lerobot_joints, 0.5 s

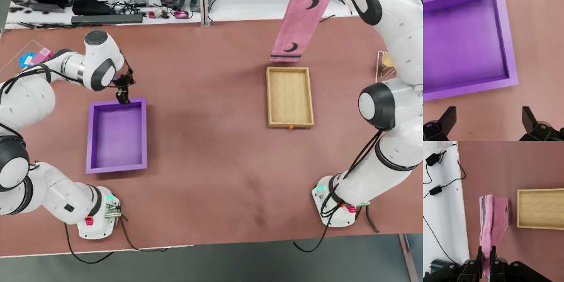R joints 23 14 -16 -65 2 92 103, 655 -402 550, 24 -2 -97, -97 6 -24, 12. L joints -41 -10 16 -139 2 130 -107, 428 343 232, 0 0 -100, 99 -14 0, 85. Camera -152 11 1258, 32 0 -95, -5 -100 -1
{"right_j1.pos": 23.5, "right_j2.pos": 13.9, "right_j3.pos": -16.0, "right_j4.pos": -65.2, "right_j5.pos": 1.9, "right_j6.pos": 92.3, "right_j7.pos": 103.0, "right_grip.pos": 14, "left_j1.pos": -41.1, "left_j2.pos": -10.1, "left_j3.pos": 16.1, "left_j4.pos": -139.3, "left_j5.pos": 1.9, "left_j6.pos": 129.6, "left_j7.pos": -106.9, "left_grip.pos": 100}

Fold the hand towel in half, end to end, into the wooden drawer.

{"right_j1.pos": 24.8, "right_j2.pos": 8.3, "right_j3.pos": -15.6, "right_j4.pos": -73.5, "right_j5.pos": 0.2, "right_j6.pos": 94.6, "right_j7.pos": 104.1, "right_grip.pos": 0, "left_j1.pos": -41.1, "left_j2.pos": -10.1, "left_j3.pos": 16.1, "left_j4.pos": -139.2, "left_j5.pos": 1.9, "left_j6.pos": 129.6, "left_j7.pos": -106.9, "left_grip.pos": 100}
